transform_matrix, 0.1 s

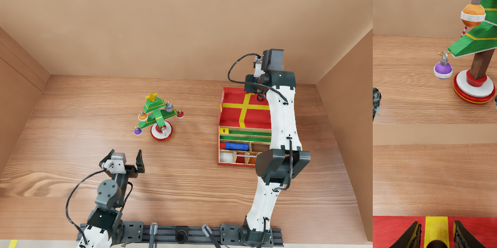R 564 -280 225, 57 -2 -82, -4 -100 -1, 31. L 273 222 166, 99 0 -17, 0 -100 3, 94. Camera 54 -19 862, 45 2 -89, 3 -100 -1
right matrix: 0.820 -0.043 0.571 0.564 -0.042 -0.999 -0.016 -0.280 0.571 -0.011 -0.821 0.225; gripper: 0.031
left matrix: 0.167 0.004 0.986 0.273 0.026 -1.000 0.000 0.222 0.986 0.026 -0.167 0.166; gripper: 0.094

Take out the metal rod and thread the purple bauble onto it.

right matrix: 0.822 -0.060 0.566 0.550 -0.056 -0.998 -0.024 -0.280 0.567 -0.012 -0.824 0.237; gripper: 0.033
left matrix: 0.213 0.126 0.969 0.297 0.059 -0.992 0.116 0.217 0.975 0.032 -0.219 0.144
